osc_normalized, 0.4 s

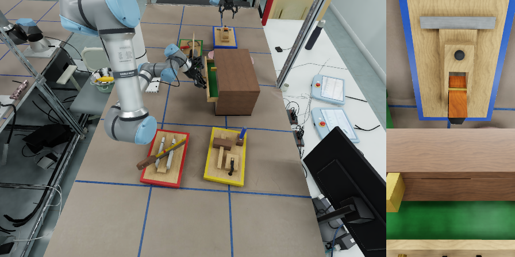R 447 -195 147, 62 5 -79, 7 -100 0, 37. L 616 550 193, 1 -44 -90, 100 2 0, 87. Camera 415 -1131 1006, -2 57 -82, 100 5 1

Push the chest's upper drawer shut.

[0.105, 0.009, 0.000, 0.000, 0.000, 0.000, 0.17, 0.000, 0.000, 0.000, 0.000, 0.000, 0.000, -1.00]
